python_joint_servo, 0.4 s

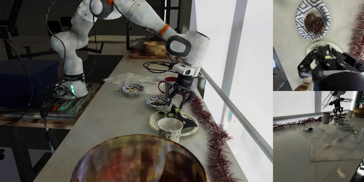R joints -19 42 -3 -83 -7 111 70, 603 -263 59, -28 -5 -96, 96 5 -29, 55. Camera 509 -1140 477, -10 92 -37, 99 10 0
arm.servo_j([-0.328, 0.736, -0.048, -1.450, -0.123, 1.941, 1.229])
arm.gripper.move(0.055)

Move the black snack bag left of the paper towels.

arm.servo_j([-0.347, 0.731, -0.032, -1.475, -0.098, 1.976, 1.198])
arm.gripper.move(0.056)
